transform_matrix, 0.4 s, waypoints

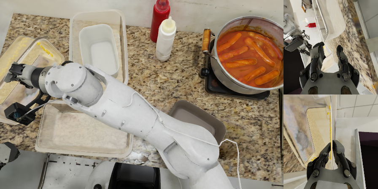R 387 386 215, 9 94 -32, 14 31 94, 4. L 174 379 110, 66 -65 -38, -25 29 -92, 37. Camera 239 -9 771, 24 3 -97, 13 -99 0
right matrix: -0.987 0.136 0.090 0.387 0.128 0.306 0.944 0.386 0.101 0.942 -0.319 0.215; gripper: 0.004
left matrix: -0.712 -0.247 0.657 0.174 -0.702 0.293 -0.649 0.379 -0.032 -0.924 -0.382 0.110; gripper: 0.037

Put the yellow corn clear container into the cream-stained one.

right matrix: -0.885 0.433 0.171 0.381 0.358 0.397 0.845 0.358 0.298 0.809 -0.506 0.301; gripper: 0.000
left matrix: -0.711 -0.247 0.659 0.174 -0.703 0.292 -0.649 0.379 -0.033 -0.924 -0.381 0.110; gripper: 0.038
